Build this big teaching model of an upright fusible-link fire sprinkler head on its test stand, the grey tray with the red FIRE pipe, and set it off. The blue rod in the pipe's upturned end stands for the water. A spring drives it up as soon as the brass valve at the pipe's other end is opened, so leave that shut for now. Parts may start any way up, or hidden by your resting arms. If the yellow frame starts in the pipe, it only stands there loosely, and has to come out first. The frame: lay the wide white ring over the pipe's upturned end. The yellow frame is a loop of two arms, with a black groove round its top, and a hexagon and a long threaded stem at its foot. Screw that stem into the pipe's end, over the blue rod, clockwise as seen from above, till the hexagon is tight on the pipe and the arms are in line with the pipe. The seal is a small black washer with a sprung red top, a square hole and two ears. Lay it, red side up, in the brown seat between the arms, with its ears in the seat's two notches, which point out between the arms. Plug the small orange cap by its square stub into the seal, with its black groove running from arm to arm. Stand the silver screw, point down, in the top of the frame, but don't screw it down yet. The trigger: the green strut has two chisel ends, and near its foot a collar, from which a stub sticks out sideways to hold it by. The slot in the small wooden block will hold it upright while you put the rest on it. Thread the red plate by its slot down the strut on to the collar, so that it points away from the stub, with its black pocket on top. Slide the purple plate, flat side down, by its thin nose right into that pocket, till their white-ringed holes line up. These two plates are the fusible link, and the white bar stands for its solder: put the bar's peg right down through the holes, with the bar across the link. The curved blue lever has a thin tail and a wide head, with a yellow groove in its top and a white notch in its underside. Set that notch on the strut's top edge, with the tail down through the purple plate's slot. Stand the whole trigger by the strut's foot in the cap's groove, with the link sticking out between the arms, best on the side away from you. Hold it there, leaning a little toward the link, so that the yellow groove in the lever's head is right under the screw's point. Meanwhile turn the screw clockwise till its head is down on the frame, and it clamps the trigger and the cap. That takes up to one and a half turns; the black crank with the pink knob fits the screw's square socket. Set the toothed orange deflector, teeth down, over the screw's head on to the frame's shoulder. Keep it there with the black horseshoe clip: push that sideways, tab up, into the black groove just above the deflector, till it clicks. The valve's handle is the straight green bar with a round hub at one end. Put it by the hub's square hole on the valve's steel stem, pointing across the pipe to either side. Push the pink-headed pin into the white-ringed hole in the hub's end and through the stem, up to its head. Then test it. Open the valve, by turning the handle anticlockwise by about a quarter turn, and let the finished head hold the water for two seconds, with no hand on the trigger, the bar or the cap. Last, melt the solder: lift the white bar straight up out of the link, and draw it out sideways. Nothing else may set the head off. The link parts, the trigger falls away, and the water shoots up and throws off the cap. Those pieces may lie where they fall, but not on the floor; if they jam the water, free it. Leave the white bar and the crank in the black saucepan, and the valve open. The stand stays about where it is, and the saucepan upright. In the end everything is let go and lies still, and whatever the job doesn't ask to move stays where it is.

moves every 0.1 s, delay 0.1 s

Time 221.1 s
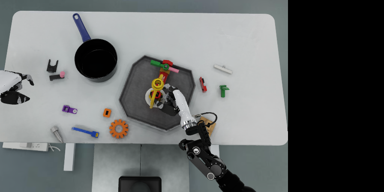C576 R509733309407499537537501593035e581713214 L400710305563577489518500598043e376644217

hold
R499502500501500501490
R498504500
R499505500
R499505500
R499505500
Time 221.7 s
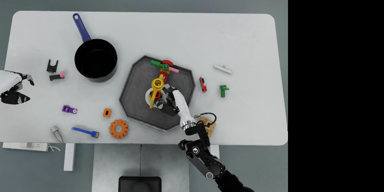C576 R508734309407499537537500593035e580714214 L400710305563577489518500598043e376644217

R499506499
R499504499
R500500500500500500490
hold
hold
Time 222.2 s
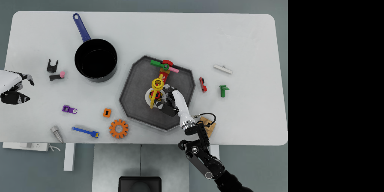C576 R508735309407498537537499593035e580714214 L400710305563577489518500598043e376644217

R500500500
R500500500500500500517
R500500500500500500517
R500500500500500500515
R501499500500500500505
R501499500
hold
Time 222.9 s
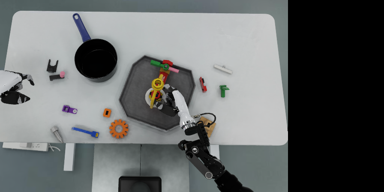C576 R508735309407498537537499593041e581713213 L400710305563577489518500598043e377645218

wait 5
R505494497 L514509497500501499500
R511488495 L527517495
R520485494500499498500 L541528490498502497500
R525484493499498497500 L549532488498502496500
R536486495499496492500 L553536486498502496506
R544490497499493488500 L554536486498503496506
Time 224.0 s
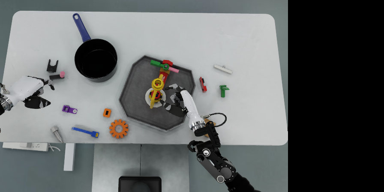C576 R518727307406502534533499594041e591707212 L420722302566574488519499598045e377648221

R555489499498491484500 L555536486498503496505
R559487500498490482500 L555535486498503496500
R562485501499490482500 L554534486498503496500
R562486501499490482500 L552533487498503496500
R563486501499491482500 L544528489498502496500
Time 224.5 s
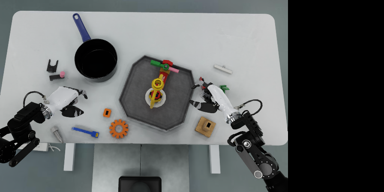C576 R546722307406529515514495599041e608688212 L445739298570570485522499598047e380659231

R563485501499491482500 L537523490498502497500
R563485501498491482500e515455504 L528518493
R562484502498491482500e510461506 L523514494500502498500
R559485502499491483500 L512508496
R554485502499492485500 L504504498
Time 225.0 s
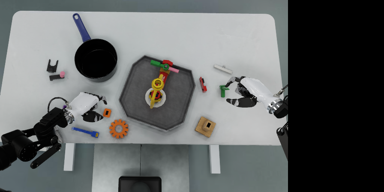C576 R576715307418557497494496600042e615669214 L458747295572567482524500597047e385667237

R544487502499494488500
R536488503500495491500 L500500500
R527491502500496493500
R522492502500497494500
R512495501500498496500
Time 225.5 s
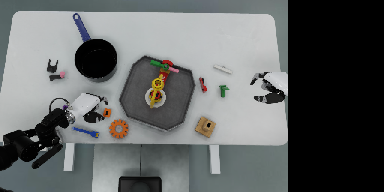C576 R594711308429570488483499599042e615664218 L459748295572567482524500597047e385668237

R504498501
hold
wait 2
L499508500
L499516501
L500520499
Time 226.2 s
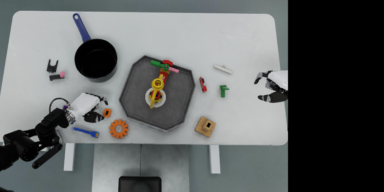C576 R595710308430571489483499599042e615664219 L458750296572567483524499597047e386669238

L502517499
L502513499
L501509499
L501505499
L501502500
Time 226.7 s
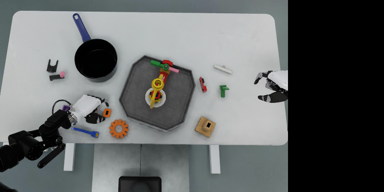C576 R595711308430571488483499599042e615664219 L458756296572567482524499597047e387673238

hold
hold
L500501500500500500460
L500501500500500500460
L500500499500500500473
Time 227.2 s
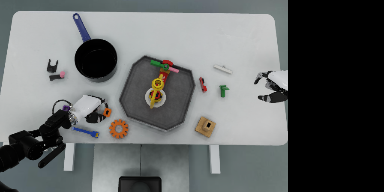C576 R595711308430571488483499599042e615664219 L458756296572567482524499597032e387673239

L501500499500500500472
L500500499500500500472
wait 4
L500490500
L500480500
L499474502
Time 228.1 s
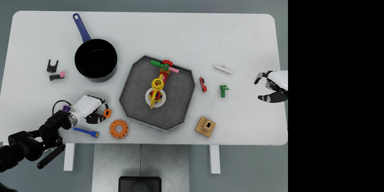C576 R595711308430571488483499599042e615664219 L459754295572567482525500597032e387672238

L499472504
L499482504
L500492504
L500497503
L501497502
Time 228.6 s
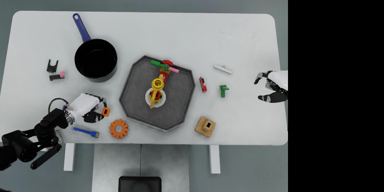C576 R595711308430571488483499599042e615664219 L458747295572567482524500597032e385667238

L501498502
L501498503
L501498503
L501498502
L501498502
L501498502
L501498502
L501498502
L501498502
L501498502
L501499501
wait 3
L513493506
L527486512500501501490
L543477517500503500490
L550473520501504500490
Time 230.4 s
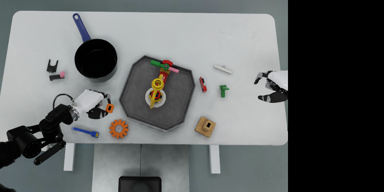C576 R595711308430571488483499599042e615664219 L467742300571568481524501597032e389667243

L553471522501504500490
L553472522501504500490
L548475519501503500490
L543478516501503500490
L535484511
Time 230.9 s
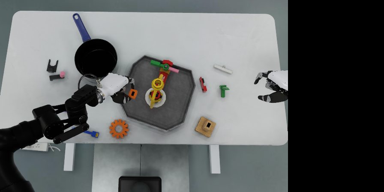C576 R595711308430571488483499599042e615664219 L489730311570568479528501596032e402666255

L529488507
L527497498
L528503492
L528506488
L527507488
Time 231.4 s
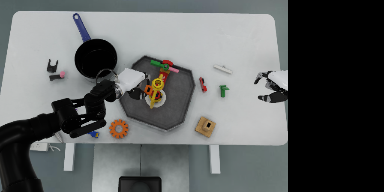C576 R595711308430571488483499599042e615664219 L501727312570568479529500596032e412666261

L516505491e514497505
L506503495e506494503
hold
hold
L499502499
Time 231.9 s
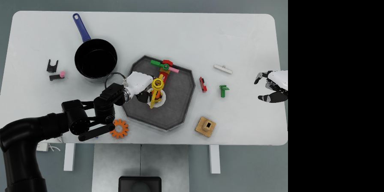C576 R595711308430571488483499599042e615664219 L507728310570568479529500596032e416666262

L499502499
hold
hold
L500503500
L500504501
L500505502
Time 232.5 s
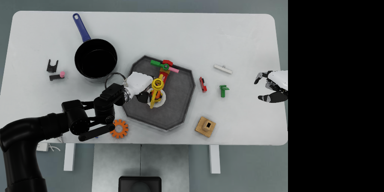C576 R595711308430571488483499599042e615664219 L507729310570568478530500596032e416666263

L500504501501500501490
L500504500
L500505500e504494502
L500506500e504494502
L500500500
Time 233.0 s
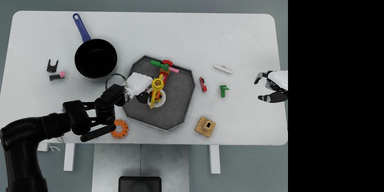C576 R595711308430571488483499599042e615664219 L507731310569569479529500596032e417666263

L500500500
hold
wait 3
L499499500500500501490
L499497500501500502490
L500497501502500506490
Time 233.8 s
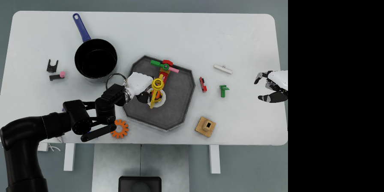C576 R595711308430571488483499599042e615664219 L507731310569569479529499596032e418665263

L500498501504500510490
L501499500503501507490e512486504
Le506490502
L500498502
hold
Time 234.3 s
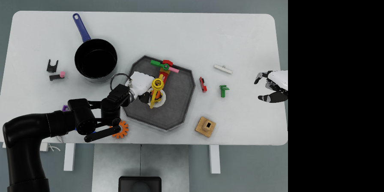C576 R595711308430571488483499599042e615664219 L507731310562576481530499595032e422660265

hold
L500502500
L500504499
L500505499
L499504500
L499504500e504492501
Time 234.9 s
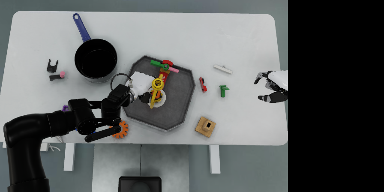C576 R595711308430571488483499599042e615664219 L507731310562576481530499595032e422660265

L499505501e506491502
L500500500500500500490
L500500500
L499500500
L499499499
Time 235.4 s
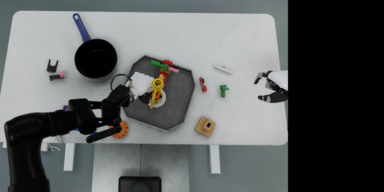C576 R595711308430571488483499599042e615664219 L507732310563576481530499595032e423658265

L498499499
hold
hold
L499500500500500500517
L499500500500500500517
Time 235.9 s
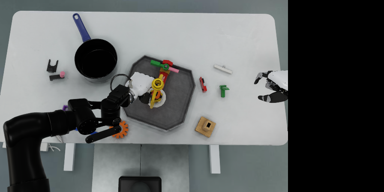C576 R595711308430571488483499599042e615664219 L507732310563576481530499595032e423658265

L499500500500500500514
hold
hold
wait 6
L494493502
L487486504
